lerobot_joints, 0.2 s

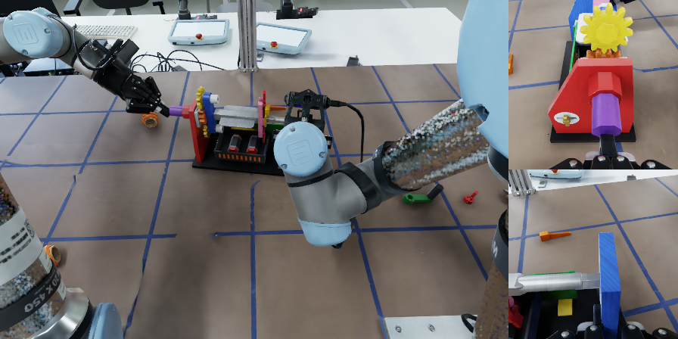R joints 116 -68 133 -200 -119 25, 506 -128 119, 75 -17 -64, -21 -98 0, 13. L joints -75 -116 -94 -87 48 -233, 589 214 145, -14 -73 -67, -98 19 0, 0. Camera -16 -11 612, 65 0 -76, -2 -100 -2
{"right_j1.pos": 115.5, "right_j2.pos": -67.7, "right_j3.pos": 132.7, "right_j4.pos": -200.2, "right_j5.pos": -119.2, "right_j6.pos": 25.2, "right_grip.pos": 15, "left_j1.pos": -74.6, "left_j2.pos": -115.9, "left_j3.pos": -94.1, "left_j4.pos": -86.5, "left_j5.pos": 48.2, "left_j6.pos": -232.9, "left_grip.pos": 0}

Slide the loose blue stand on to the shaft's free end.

{"right_j1.pos": 114.9, "right_j2.pos": -67.8, "right_j3.pos": 133.0, "right_j4.pos": -201.4, "right_j5.pos": -117.3, "right_j6.pos": 23.1, "right_grip.pos": 0, "left_j1.pos": -74.6, "left_j2.pos": -115.9, "left_j3.pos": -94.1, "left_j4.pos": -86.5, "left_j5.pos": 48.2, "left_j6.pos": -232.9, "left_grip.pos": 0}
